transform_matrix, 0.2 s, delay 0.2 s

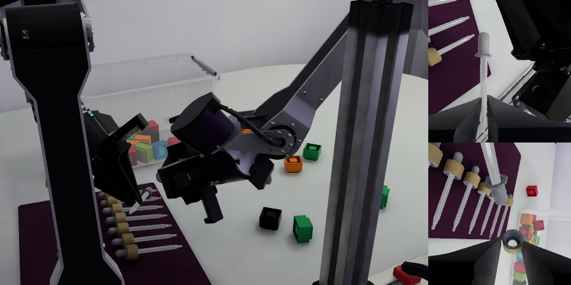R 301 89 99, 83 25 -50, 49 11 86, 21. L 226 173 121, -53 -41 -75, -32 -72 62, 5. Camera -355 355 518, 79 -42 -46, -47 -88 0
right matrix: -0.268 0.491 0.829 0.301 0.963 0.112 0.245 0.089 0.028 0.864 -0.503 0.099; gripper: 0.021
left matrix: 0.784 -0.323 -0.529 0.226 -0.569 -0.716 -0.405 0.173 -0.248 0.619 -0.745 0.121; gripper: 0.005

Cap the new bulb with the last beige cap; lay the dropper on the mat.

right matrix: -0.288 0.460 0.840 0.286 0.957 0.178 0.230 0.108 -0.044 0.870 -0.491 0.098; gripper: 0.000
left matrix: 0.784 -0.325 -0.528 0.226 -0.569 -0.716 -0.405 0.173 -0.247 0.618 -0.746 0.122; gripper: 0.000
